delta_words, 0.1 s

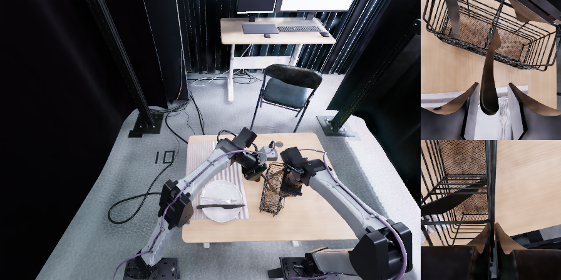R 304 757 301, 8 97 23, 94 0 -35, 5. L 188 703 361, 74 66 -12, -2 -15 -99, 36. Camera 878, -2 78 62, 100 2 0

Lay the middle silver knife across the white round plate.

R close 5 L right 5 up 11 away 5 tipaway 2 tipright 2 open 1
